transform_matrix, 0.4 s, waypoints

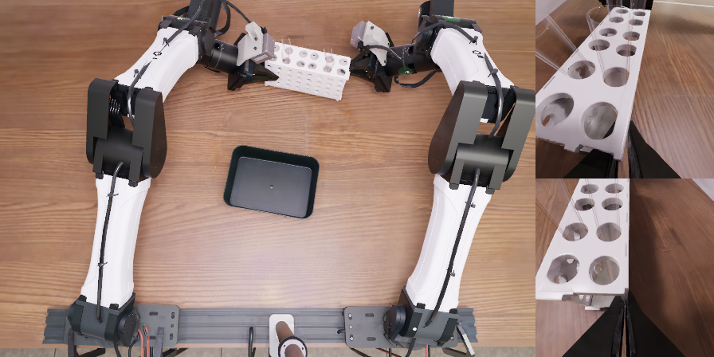R 516 -177 55, 18 79 -58, 98 -22 -1, 3. L 505 -17 50, -4 -88 -48, -100 2 4, 9. Camera 60 -4 785, 28 -1 -96, 1 -100 1
right matrix: 0.135 0.975 0.175 0.516 0.566 -0.221 0.794 -0.177 0.813 -0.008 -0.582 0.055; gripper: 0.003
left matrix: 0.025 -0.999 -0.037 0.505 -0.480 0.020 -0.877 -0.017 0.877 0.040 -0.479 0.050; gripper: 0.009

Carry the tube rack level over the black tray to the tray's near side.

right matrix: 0.139 0.976 0.166 0.487 0.560 -0.215 0.800 -0.165 0.816 -0.018 -0.577 0.131; gripper: 0.000
left matrix: 0.028 -1.000 -0.005 0.487 -0.487 -0.009 -0.873 -0.006 0.873 0.027 -0.487 0.128; gripper: 0.000
